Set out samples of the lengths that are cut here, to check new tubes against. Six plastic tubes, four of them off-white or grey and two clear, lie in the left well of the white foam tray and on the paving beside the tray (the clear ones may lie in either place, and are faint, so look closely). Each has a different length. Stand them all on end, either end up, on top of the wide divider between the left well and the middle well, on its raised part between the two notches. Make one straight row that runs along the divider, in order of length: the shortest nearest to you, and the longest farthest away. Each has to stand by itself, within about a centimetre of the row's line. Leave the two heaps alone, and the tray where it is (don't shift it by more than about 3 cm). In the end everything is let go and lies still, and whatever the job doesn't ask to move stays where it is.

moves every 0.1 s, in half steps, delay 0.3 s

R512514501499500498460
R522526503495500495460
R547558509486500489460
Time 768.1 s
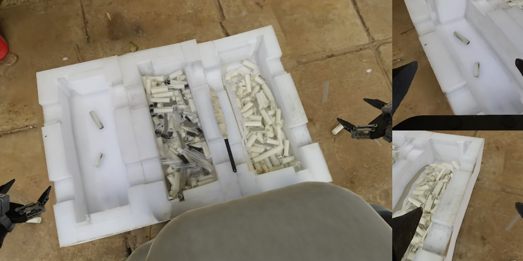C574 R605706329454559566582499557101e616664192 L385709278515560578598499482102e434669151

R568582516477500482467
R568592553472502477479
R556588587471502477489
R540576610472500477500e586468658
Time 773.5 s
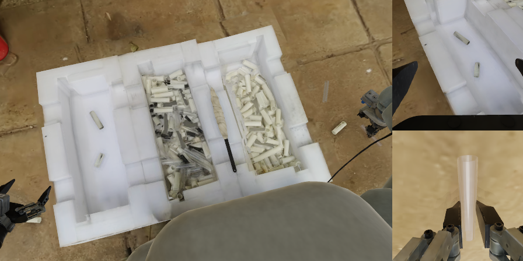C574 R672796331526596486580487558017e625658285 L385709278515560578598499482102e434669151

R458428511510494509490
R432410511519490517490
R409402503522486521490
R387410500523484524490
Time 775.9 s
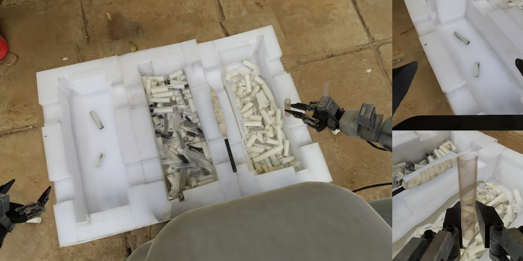C574 R561718333424551540544494590017e647607257 L385709278515560578598499482102e434669151

R358498500502482517490
R358496502503484515490
R358496500501484513490e463612528
R356496499502484511490e453616526
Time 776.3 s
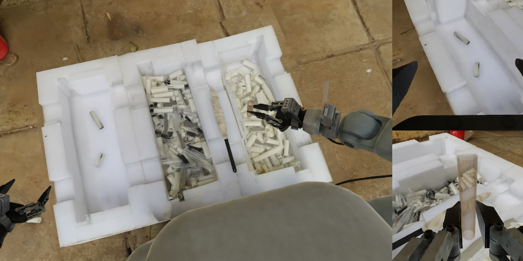C574 R532718333413538532533496594017e645626265 L385709278515560578598499482102e434669151

R360496502500486510490
R360498500498486508490
R360496502499486506490
R358498500499488504490e411596537
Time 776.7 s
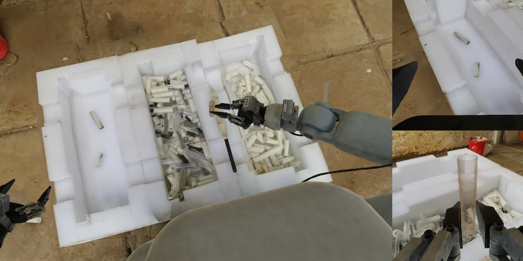C574 R503718332407530521521498598017e636648272 L385709278515560578598499482102e434669151

R359504498499488504490e402592533
R358504502499490504490
R363520505498490501490
R364532501498490501490
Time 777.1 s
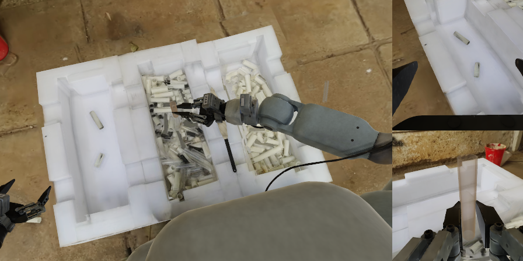C574 R474718331404527512512499599017e620666281 L385709278515560578598499482102e434669151

R385564510498492500490e378556521
R404586523499494498490e378550513
R438576535
R461556536
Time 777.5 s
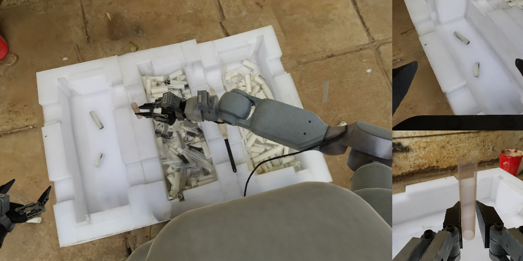C574 R446721331403525504504500600017e598679289 L385709278515560578598499482102e434669151

R480532526
R487520511
R497510503
R498504500
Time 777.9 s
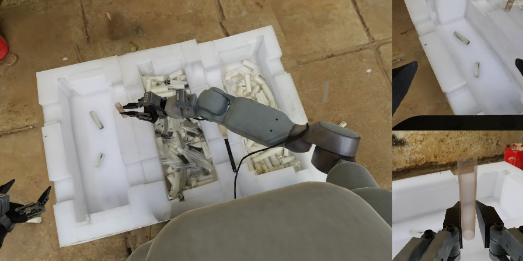C574 R433733337403525502503500600017e581685291 L385709278515560578598499482102e434669151

hold
hold
R499502496
R499502496
